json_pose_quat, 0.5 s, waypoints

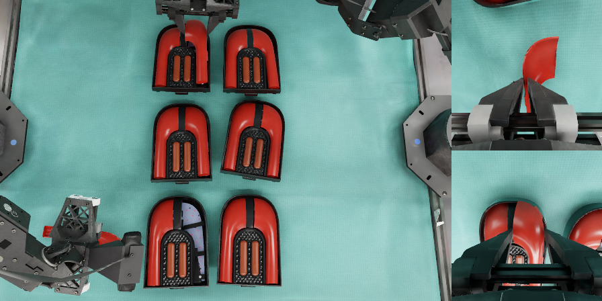R 236 43 57, -10 9 -99, 1 -100 -9, 43. L -172 217 51, 25 -4 -97, -96 12 -25, 4. Camera -192 -10 791, 23 -1 -97, 1 -100 1
{"right": {"position": [0.236, 0.043, 0.057], "rotation": [0.044, -0.998, -0.008, 0.050], "gripper": 0.043}, "left": {"position": [-0.172, 0.217, 0.051], "rotation": [0.081, -0.655, 0.745, -0.097], "gripper": 0.004}}

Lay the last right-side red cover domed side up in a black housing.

{"right": {"position": [0.236, 0.043, 0.059], "rotation": [0.049, -0.998, -0.007, 0.049], "gripper": 0.000}, "left": {"position": [-0.172, 0.218, 0.051], "rotation": [0.081, -0.655, 0.745, -0.098], "gripper": 0.000}}
